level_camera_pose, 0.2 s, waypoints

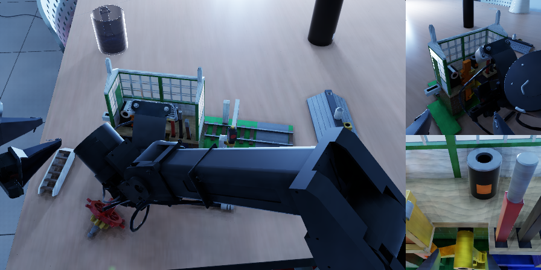R -79 544 496, 10 51 86, 98 7 -16, 35. L -225 412 403, 71 21 68, 68 5 -73, 51. Camera 601, 0 72 70, 100 0 0
R480636374510551586598507484035 L444603351571521568568505427051

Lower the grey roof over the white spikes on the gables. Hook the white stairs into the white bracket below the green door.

R480636373510551585598507484036 L444603351570522568569504428052
